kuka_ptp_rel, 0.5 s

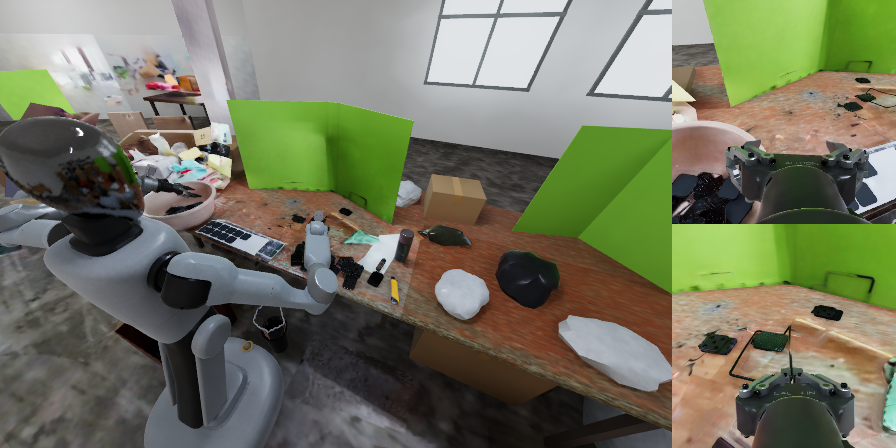R joints -12 44 -28 79 71 -28 12, 717 -231 63, 77 23 -60, 25 -97 -4, 4. L joints 102 -9 -75 -100 -72 34 24, 534 430 247, 74 -35 -57, -41 -91 3, 101. Camera -187 -651 904, 72 27 -63, 36 -93 1

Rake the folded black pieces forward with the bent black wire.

R: PTP_REL {A1 6.42, A2 1.15, A3 -1.94, A4 -3.98, A5 3.62, A6 -2.52, A7 1.56}
R: GRIP(0.0)
